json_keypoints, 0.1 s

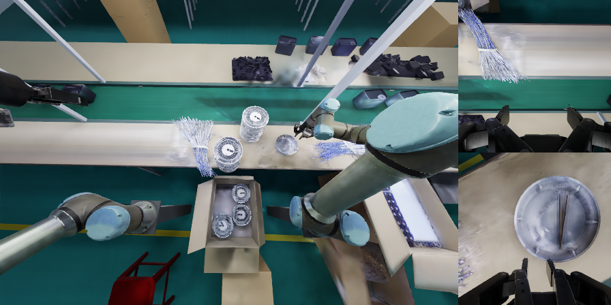R 521 -477 70, 0 0 -100, 49 87 0, 31. L 377 520 534, 48 0 -88, 0 100 0, 88. Camera 83 4 869, 36 0 -93, 2 -100 0
{"right": {"points": [521.2, -476.4, 189.7, 508.6, -498.8, 69.8, 533.5, -454.6, 69.6]}, "left": {"points": [318.7, 520.2, 638.9, 377.0, 573.6, 533.8, 376.6, 466.0, 534.0]}}

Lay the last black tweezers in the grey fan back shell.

{"right": {"points": [550.5, -545.8, 182.7, 537.6, -568.2, 62.8, 561.9, -524.1, 62.6]}, "left": {"points": [318.7, 520.2, 639.0, 377.0, 573.6, 533.8, 376.6, 466.0, 534.0]}}
